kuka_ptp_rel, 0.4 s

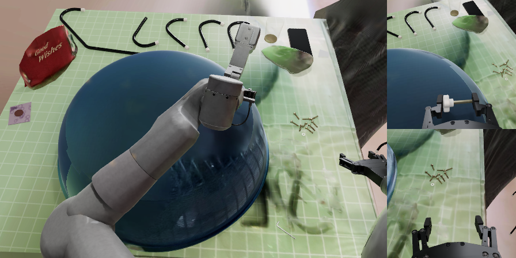R joints -8 17 0 -126 26 60 -7, 468 -208 127, 81 14 -57, 16 -99 -1, 70. L joints -58 36 49 -104 -107 53 62, 566 112 253, 73 -20 -65, -27 -96 0, 48. Camera 17 187 858, 57 4 -82, 6 -100 0

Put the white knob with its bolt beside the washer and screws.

L: PTP_REL {A1 -4.49, A2 -7.25, A3 5.74, A4 6.32, A5 1.97, A6 -0.40, A7 -2.60}
L: GRIP(41.2)
